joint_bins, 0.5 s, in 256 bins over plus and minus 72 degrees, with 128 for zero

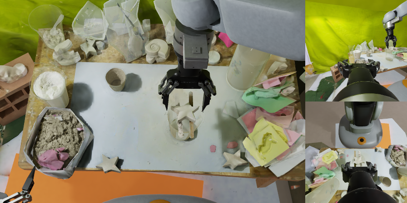R joints 39 70 -94 80 24 41 -72, 420 -66 132, -34 1 -94, 4 100 0, 81. L joints 122 -81 -65 -124 -26 -2 37, 304 320 135, 93 -26 -25, -27 -96 0, 102. Camera 101 16 961, 38 -1 -93, -2 -100 0

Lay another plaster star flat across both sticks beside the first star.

134 130 130 130 137 123 124 207 128 128 128 128 128 128 128 255
